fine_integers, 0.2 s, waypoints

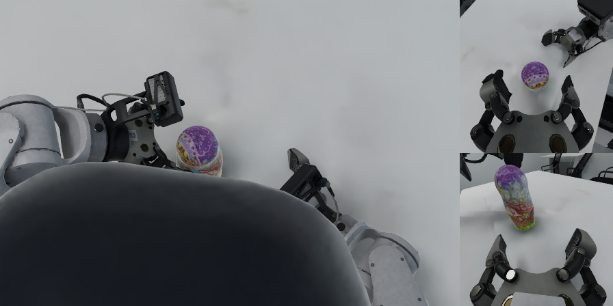R 435 -32 60, 53 84 -14, 84 -54 -7, 121. L 440 85 146, 35 -75 -56, -90 -43 0, 107. Camera 124 -36 985, 35 6 -94, 17 -98 0
43547,-3246,5998,-17575,-8951,-14648,12060,44014,8510,14626,20349,-12868,10731,10682

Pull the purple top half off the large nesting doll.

43547,-3290,5965,-17688,-8833,-14619,12060,44635,7332,12268,20406,-12960,10609,9611
